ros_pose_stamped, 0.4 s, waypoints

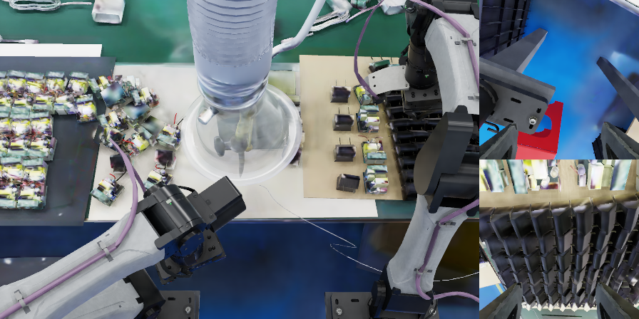R 377 -300 158, -6 -23 -97, 100 -3 -5, 54. L 75 133 122, -2 1 -100, 42 -91 -2, 59. Camera -86 44 909, 41 0 -91, 1 -100 0
right_pose: {position: {x: 0.3771, y: -0.2997, z: 0.1583}, orientation: {x: 0.709, y: 0.695, z: -0.102, w: 0.063}}
right_gripper: {position: 0.0538}
left_pose: {position: {x: 0.0755, y: 0.1327, z: 0.1215}, orientation: {x: -0.976, y: -0.216, z: 0.006, w: 0.007}}
left_gripper: {position: 0.0591}

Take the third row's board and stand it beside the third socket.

right_pose: {position: {x: 0.3744, y: -0.2944, z: 0.1763}, orientation: {x: 0.700, y: 0.705, z: -0.085, w: 0.072}}
right_gripper: {position: 0.0529}
left_pose: {position: {x: 0.0750, y: 0.1325, z: 0.1220}, orientation: {x: -0.976, y: -0.217, z: 0.006, w: 0.008}}
left_gripper: {position: 0.0592}
